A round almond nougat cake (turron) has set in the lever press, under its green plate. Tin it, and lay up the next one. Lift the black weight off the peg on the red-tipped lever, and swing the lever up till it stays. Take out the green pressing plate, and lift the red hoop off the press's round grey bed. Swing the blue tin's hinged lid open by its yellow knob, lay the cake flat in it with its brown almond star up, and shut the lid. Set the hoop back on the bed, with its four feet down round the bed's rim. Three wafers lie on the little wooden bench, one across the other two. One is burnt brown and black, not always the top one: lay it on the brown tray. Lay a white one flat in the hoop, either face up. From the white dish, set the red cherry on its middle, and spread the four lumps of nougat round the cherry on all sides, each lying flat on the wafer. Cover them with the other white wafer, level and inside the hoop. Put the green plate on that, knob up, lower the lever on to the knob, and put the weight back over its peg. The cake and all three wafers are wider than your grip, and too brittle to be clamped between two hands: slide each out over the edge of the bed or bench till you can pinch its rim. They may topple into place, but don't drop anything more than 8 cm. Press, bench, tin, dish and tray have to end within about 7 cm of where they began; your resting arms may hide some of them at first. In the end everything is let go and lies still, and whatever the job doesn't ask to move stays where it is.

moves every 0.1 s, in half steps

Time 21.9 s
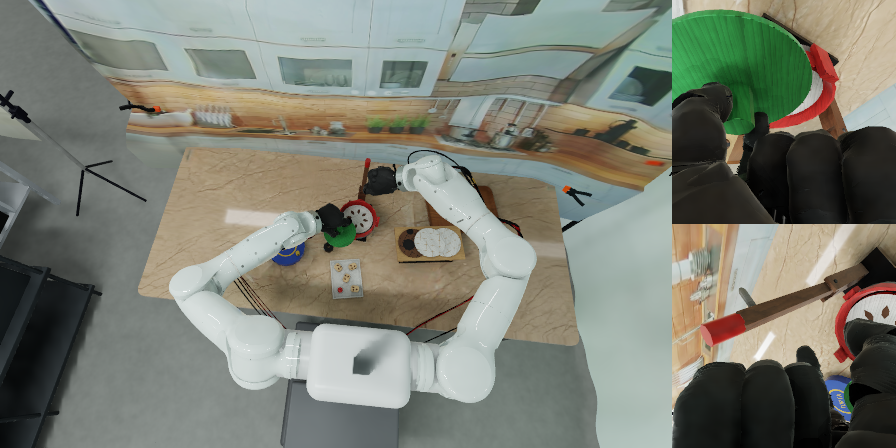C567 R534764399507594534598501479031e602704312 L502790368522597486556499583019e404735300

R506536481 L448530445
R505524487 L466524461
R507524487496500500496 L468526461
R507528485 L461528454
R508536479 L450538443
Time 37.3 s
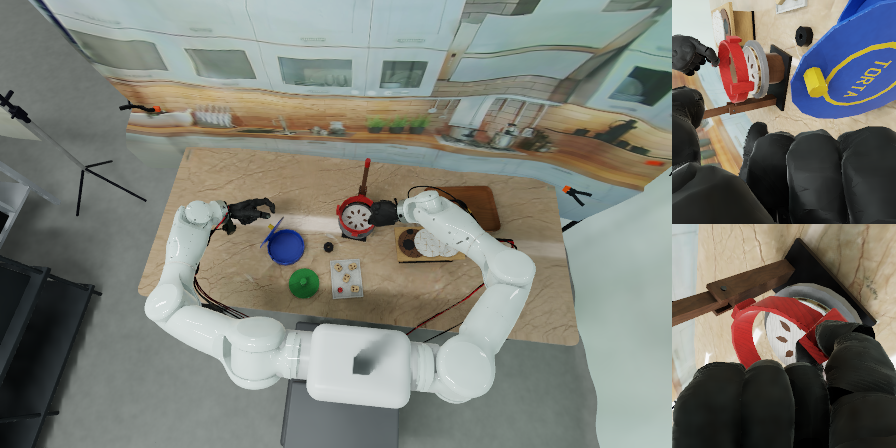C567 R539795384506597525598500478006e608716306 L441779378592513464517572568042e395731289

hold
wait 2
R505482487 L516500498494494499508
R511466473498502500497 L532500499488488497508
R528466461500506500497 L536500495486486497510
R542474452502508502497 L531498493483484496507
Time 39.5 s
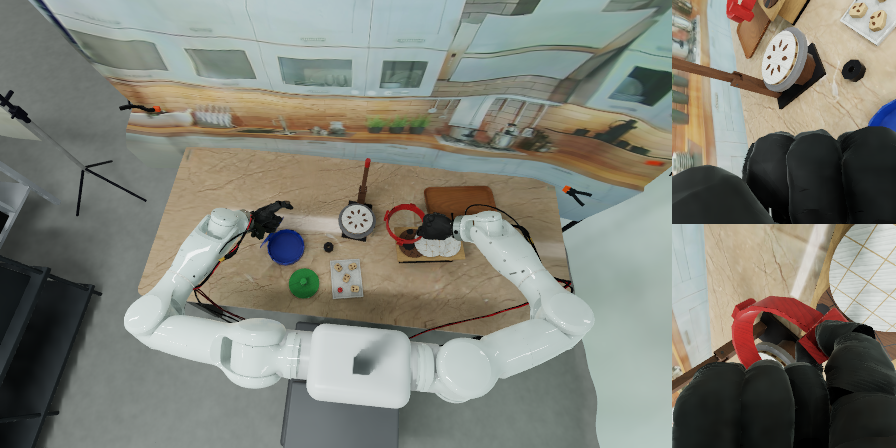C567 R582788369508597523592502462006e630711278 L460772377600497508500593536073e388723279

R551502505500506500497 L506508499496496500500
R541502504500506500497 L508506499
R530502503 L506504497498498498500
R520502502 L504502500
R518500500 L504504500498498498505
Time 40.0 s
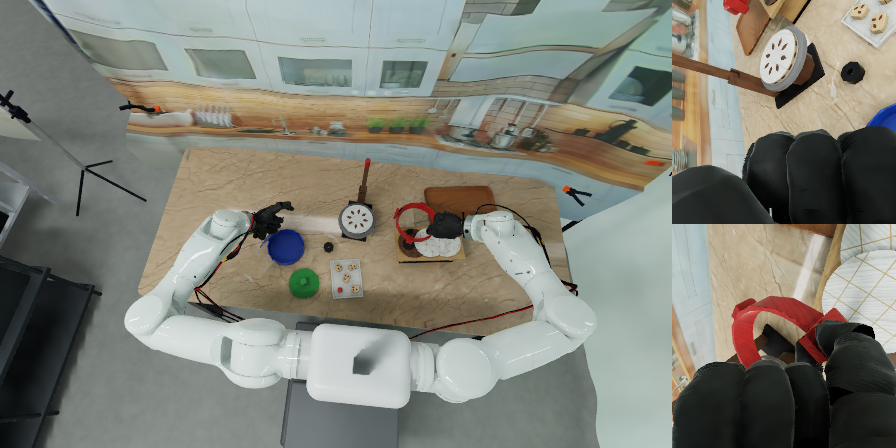C567 R590788369508597523591502459005e631711277 L461773377599497510499594534074e389723279

R518500498500502500497 L504504500498498498505
R520500498 L506506497496498500500
R518502496 L504504500
R518502496 L506502499498498498500
R516502498 L504502502
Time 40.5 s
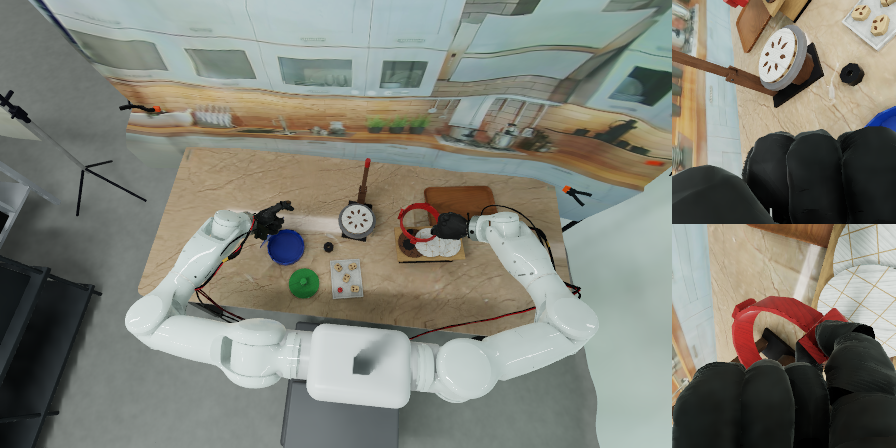C567 R593787369508597523591502459005e631710276 L461774377599497513499595532077e389724279

R510502499 L504502500
R504502500
hold
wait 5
L524506502498496500500
L549510505494494499500
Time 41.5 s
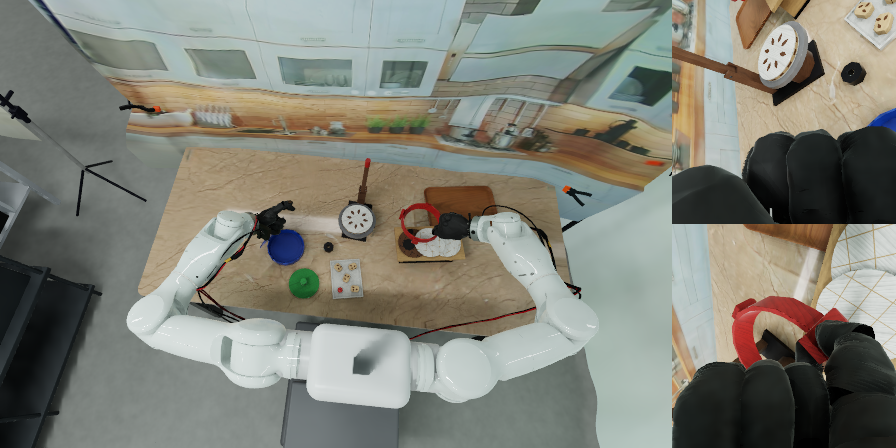C567 R594788369508597523591502459005e631710275 L464775377599498515498595530077e390725280

L572508501492494497505
L577504505492492497505
L581502502491492495500
L551498503496496496500
L553498503496494496500
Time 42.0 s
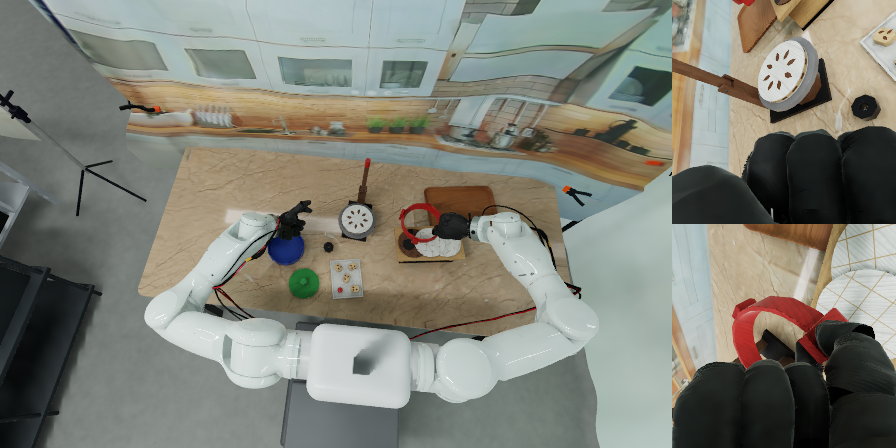C567 R594788369508597523591502459005e631710275 L479778377598497521498597523082e394734284

L563502506494490497500
L582498500491492495500
L554496501494496497500
L556496501496496496505
L563502504492490497505
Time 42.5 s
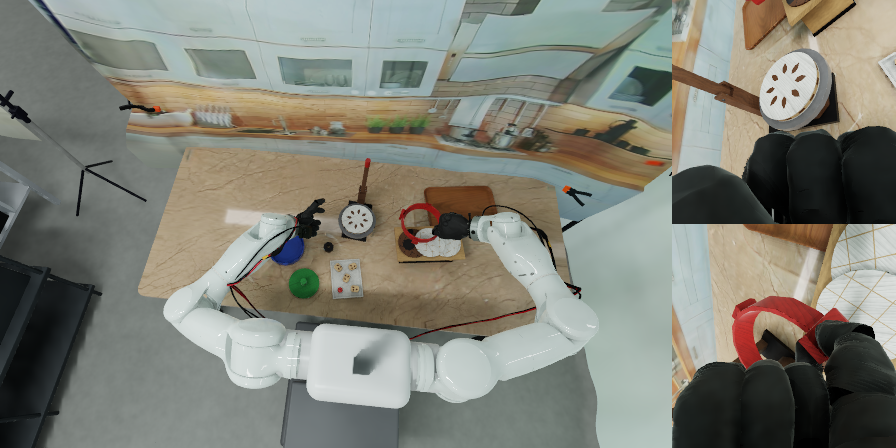C567 R594788369508597523591502459005e631710275 L493779379595498532497599516085e402744289

L582502500489490495500
L556498501496496496500e529514527
L556498501496496496500e529510527
L561506508492490499500
L579506504489490495500
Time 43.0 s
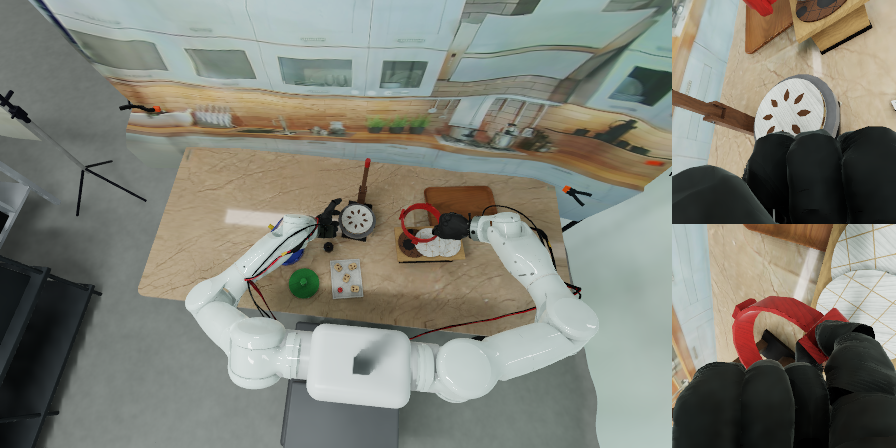C567 R594788369508597523591502459005e631710275 L507781380592499539497600509086e412750295

L555502503494496497500
L547506506496496496500
L543512510494492499500
L549512505494494497500
L541508506496496496500
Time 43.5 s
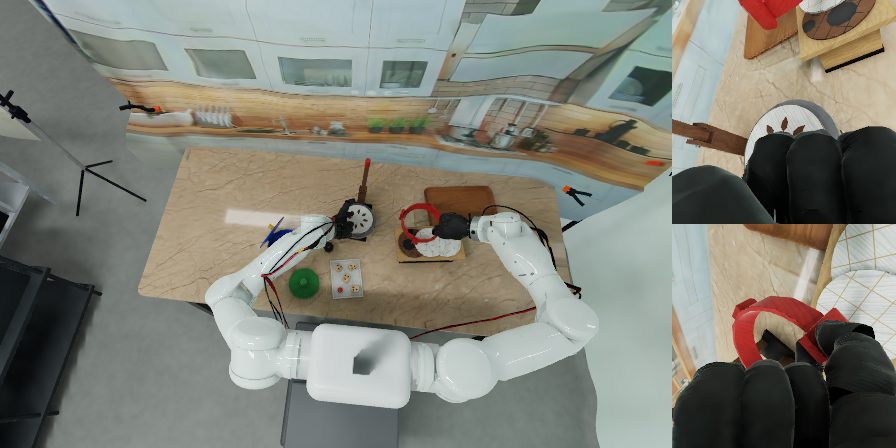C567 R594788369508597523591502459005e631710275 L519784381590500544499600503086e423756300

L531508505496496498500
L520504504
L515504505
L513506505500498500500
L513506505
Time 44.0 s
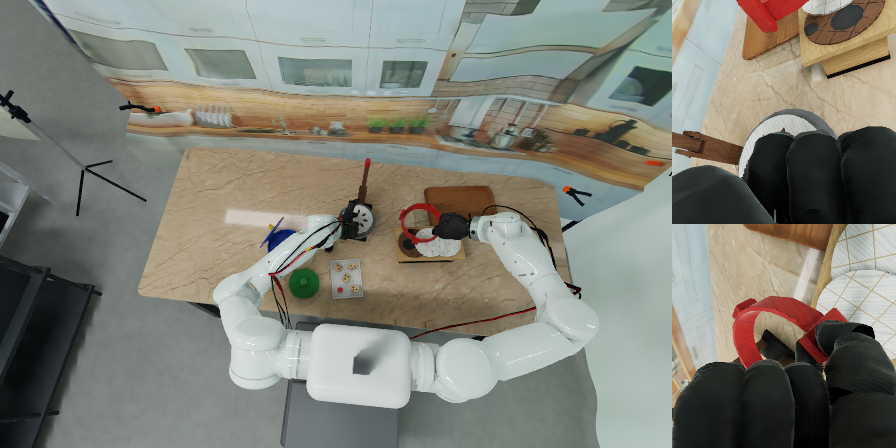C567 R594788369508597523591502459005e631710275 L524786382589500546499600500086e428758301

L513506505498498498500
L513508507
L515506505
L508502503
L504498502
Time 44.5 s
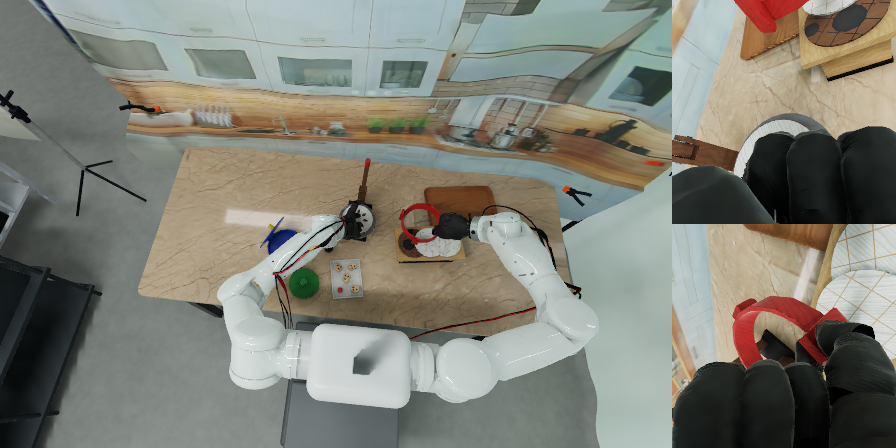C567 R594788369508597523591502459005e631710275 L527788383588500547500600499086e430758302

hold
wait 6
L523502508
L543506512
L566504514
L572504515
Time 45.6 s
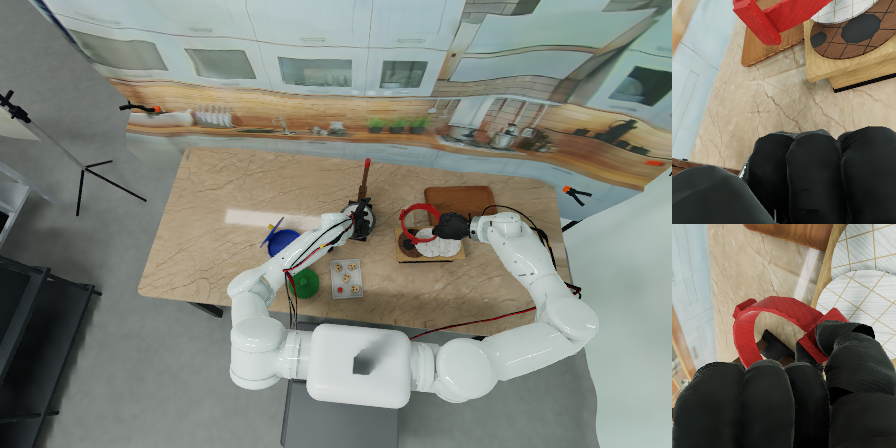C567 R594788369508597523591502459005e631710275 L536789386588500547500600500086e438759306

L566502514
L556512515
L554520517
L539530510
L525534506
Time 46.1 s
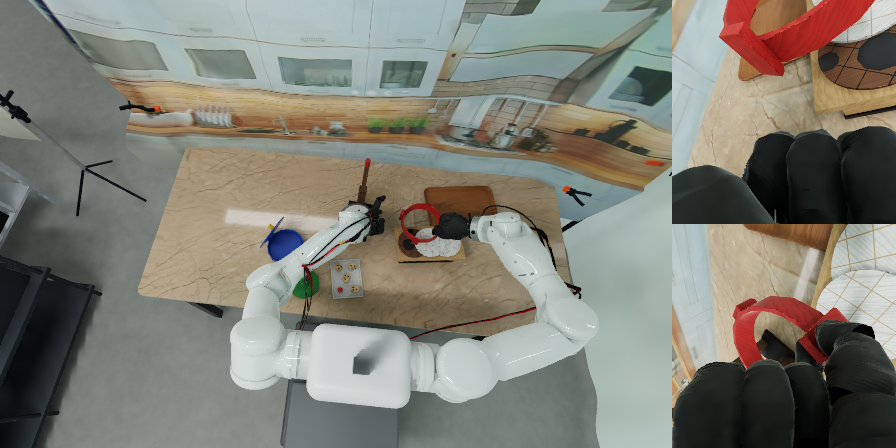C567 R594788369508597523591502459005e631710275 L548794389588500547501600500086e449758309

L490524497
L469508489
L454504486
L450506485
L448508485e461514474
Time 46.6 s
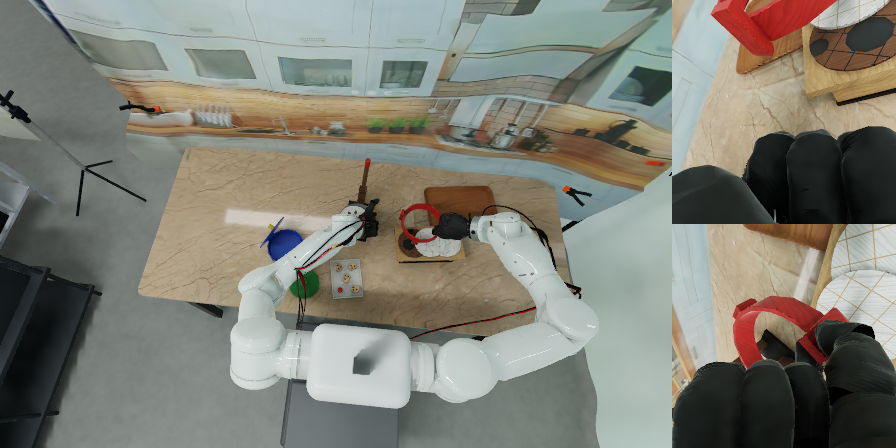C567 R594788369508597523591502459005e631710275 L541794387589499546501600501086e443759307

L446510483e463514471
L450512485
L452514485
L454496486
L456476486
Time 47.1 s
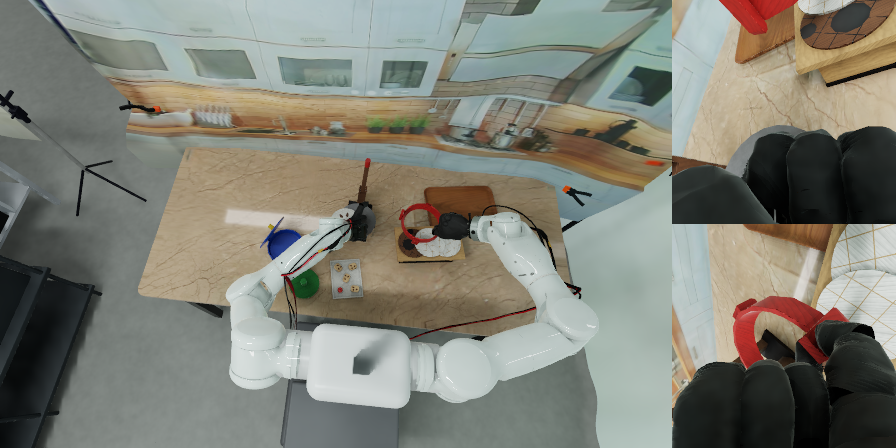C567 R594788369508597523591502459005e631710275 L531793383588500547501600500086e434760302

L447470487500498500491
L434472486502500498491
L428484485502500498500
L428494487502498498487
L426506485502500496487
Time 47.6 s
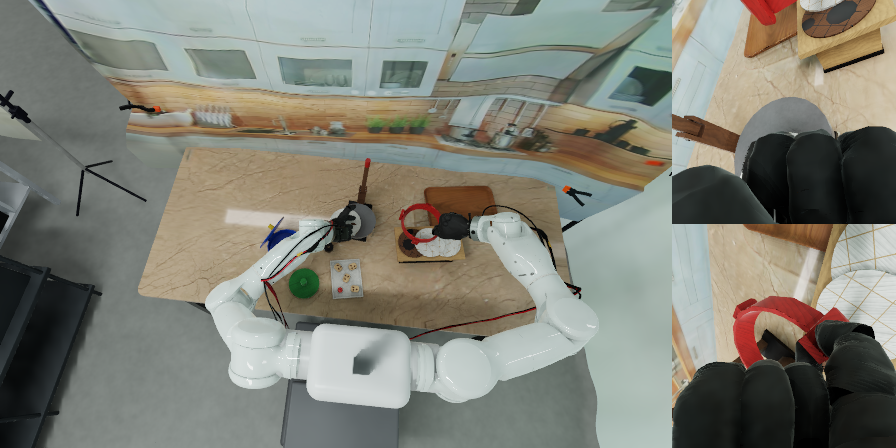C567 R594788369508597523591502459005e631710275 L517787380588496546504600501068e421758296

L422512483
L443512489
L447518491500498500487
L441522488502500496487
L422534487502498498500
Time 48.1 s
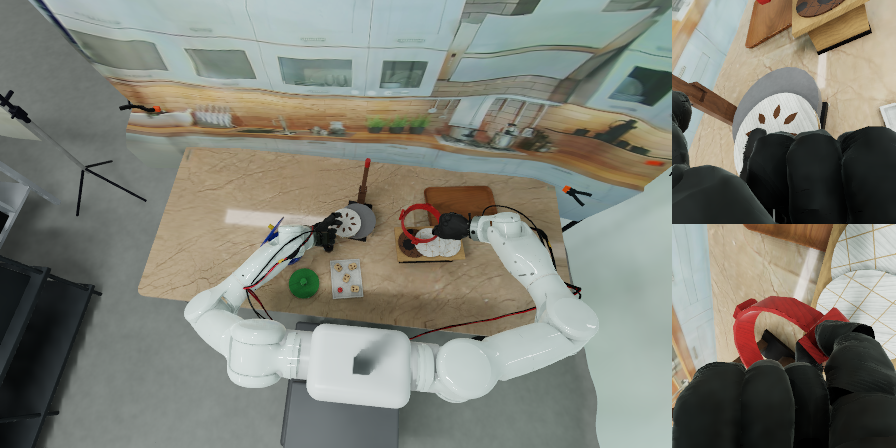C567 R594788369508597523591502459005e631710275 L502790377588492546507600503052e410754288

L447524491e473490468
L451532493500498500487e481494472
L449540493502500496487
L435556492500498498500
L453538494
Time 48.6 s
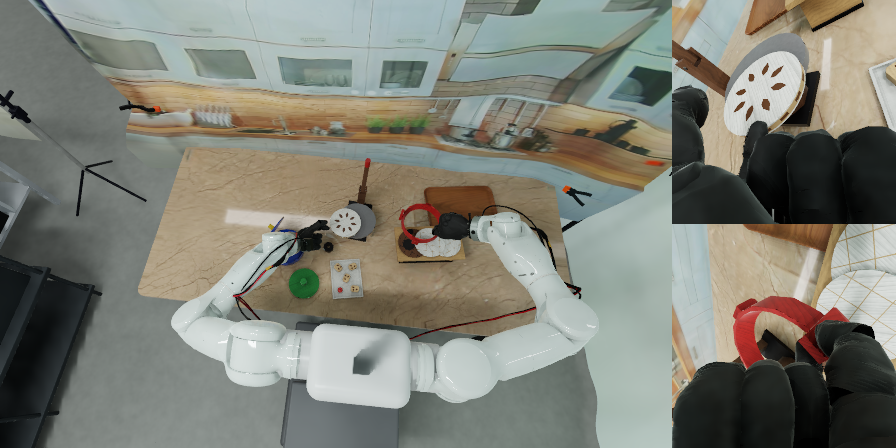C567 R594788369508597523591502459005e631710275 L490799376588489546510599505039e404751282

L472540499498500498500
L484542506
L484546506500498498500
L490534505
L492528503
